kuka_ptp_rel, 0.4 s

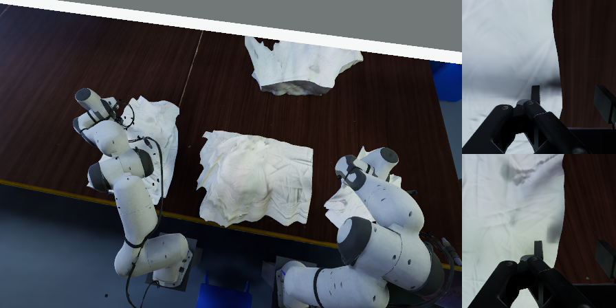R joints -5 11 -16 -131 4 141 -3, 495 -495 128, 0 0 -100, 38 92 0, 62. L joints 26 56 22 -66 -24 130 55, 624 831 97, 16 13 -98, 8 99 14, 62. Camera 82 29 1218, 38 7 -92, 18 -98 0

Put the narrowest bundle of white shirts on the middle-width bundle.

R: PTP_REL {A1 -0.08, A2 0.89, A3 -0.15, A4 -0.25, A5 0.54, A6 1.10, A7 -0.64}
L: PTP_REL {A1 0.05, A2 0.02, A3 -0.08, A4 -0.03, A5 -0.15, A6 0.33, A7 0.01}
L: GRIP(61.8)
